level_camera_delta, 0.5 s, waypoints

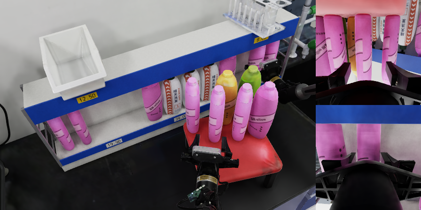R 363 753 945, -34 4 94, -94 1 -34, 54. L 97 656 478, 20 -1 98, -98 0 20, 66. Camera 905, -7 71 70, 100 10 0

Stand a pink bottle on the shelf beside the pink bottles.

R500504499498500499499 L512518506495503500501
